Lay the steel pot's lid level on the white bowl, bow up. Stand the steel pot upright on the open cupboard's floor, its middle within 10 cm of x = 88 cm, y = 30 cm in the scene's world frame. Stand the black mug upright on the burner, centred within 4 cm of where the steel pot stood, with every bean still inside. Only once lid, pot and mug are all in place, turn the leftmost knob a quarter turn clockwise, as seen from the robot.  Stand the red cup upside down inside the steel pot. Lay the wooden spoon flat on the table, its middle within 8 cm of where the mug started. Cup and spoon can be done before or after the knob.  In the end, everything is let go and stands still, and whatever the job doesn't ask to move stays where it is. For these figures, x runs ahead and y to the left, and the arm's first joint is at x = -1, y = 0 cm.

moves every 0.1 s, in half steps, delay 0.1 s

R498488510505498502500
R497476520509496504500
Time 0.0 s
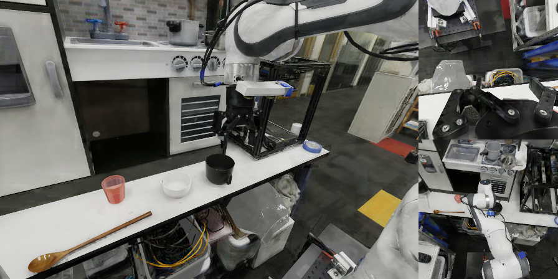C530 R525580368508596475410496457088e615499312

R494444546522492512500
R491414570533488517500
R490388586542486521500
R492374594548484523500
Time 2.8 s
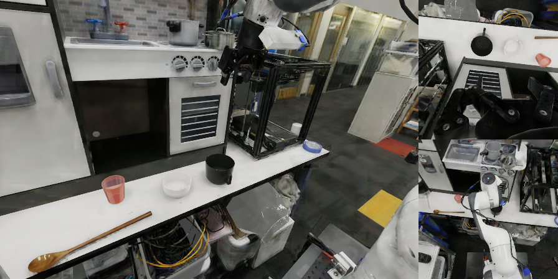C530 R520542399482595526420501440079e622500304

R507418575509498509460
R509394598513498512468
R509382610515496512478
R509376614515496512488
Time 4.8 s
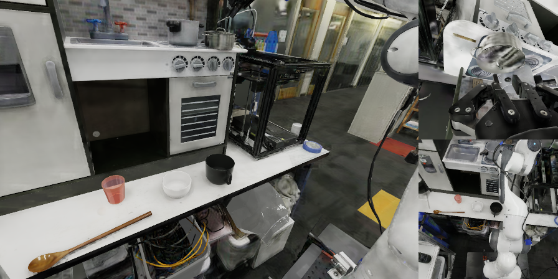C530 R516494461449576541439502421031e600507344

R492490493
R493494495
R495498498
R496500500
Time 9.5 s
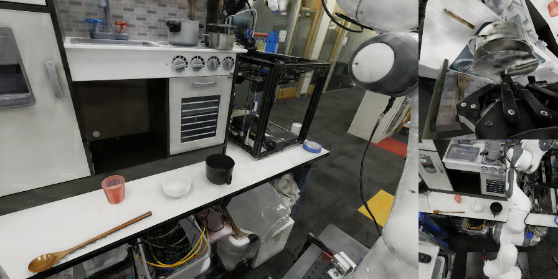C530 R509497466435571527460499408004e597513356

R502496499
R500506500
R500506500
R500506500
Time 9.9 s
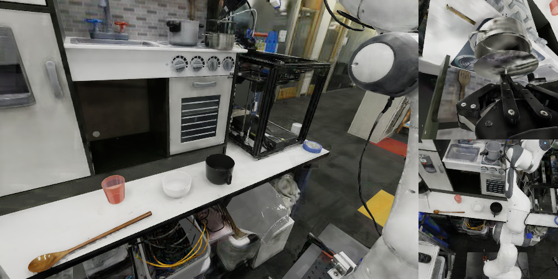C530 R510495466435570528460500408004e597513356

R499504498
R499504498
hold
hold
hold
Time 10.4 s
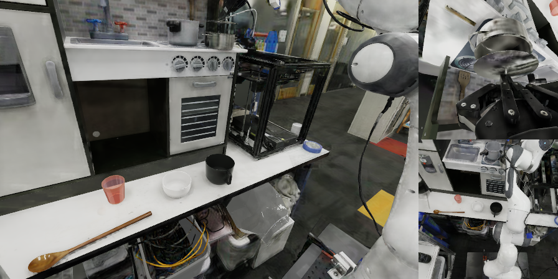C530 R509496466435571528460500408004e597513356

hold
R501496497
R500496496
R500498496
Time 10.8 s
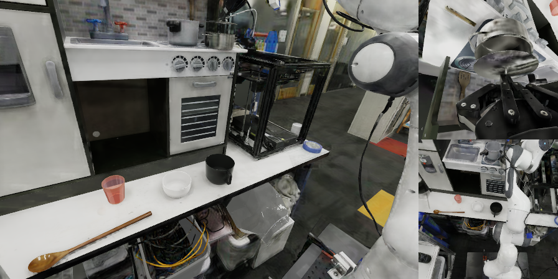C530 R509496466435571528460500408004e597513355

hold
hold
hold
hold
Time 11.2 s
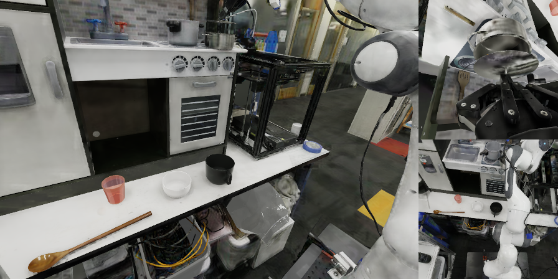C530 R509496466435570528460500408004e597513355

hold
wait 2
R506498495500508500496
R510498488500516500496
R522500464497536499496
